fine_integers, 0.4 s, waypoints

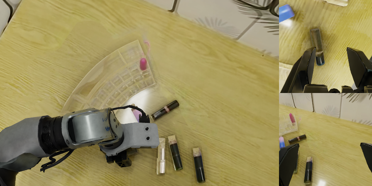R 242 -273 182, 87 41 -27, 41 -91 -6, 82. L 233 -9 78, -25 -33 -91, -85 -37 37, 44. Camera 271 -33 746, 16 6 -99, 33 -94 -1
24207,-27252,18167,-22474,-4269,-16783,8180,23333,-890,7830,23036,-14397,-490,4383

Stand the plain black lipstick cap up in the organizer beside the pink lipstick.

24206,-27252,18168,-22474,-4269,-16783,8180,24541,-2181,5194,28094,-15588,-2508,4338
